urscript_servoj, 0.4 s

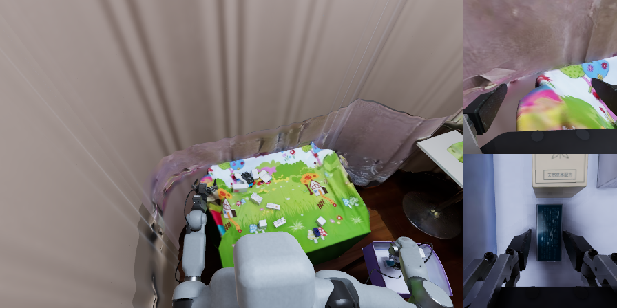R joints -87 19 26 55 149 -15 44, 180 -812 -85, -2 -26 -96, -99 11 0, 44. L joints 56 -81 -27 -96 -9 23 6, 664 204 158, 95 -14 -26, -14 -99 1, 100. Camera -63 73 1290, 62 -2 -78, -6 -100 -3
servoj([-1.5131, 0.3380, 0.4528, 0.9544, 2.5995, -0.2571, 0.7673]) # right
rq_move(144) # right
servoj([0.9793, -1.4081, -0.4695, -1.6676, -0.1583, 0.4001, 0.1018]) # left
rq_move(0) # left

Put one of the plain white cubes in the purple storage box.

servoj([-1.9487, 0.2555, 0.8756, 1.1243, 2.6939, -0.2386, 0.8433]) # right
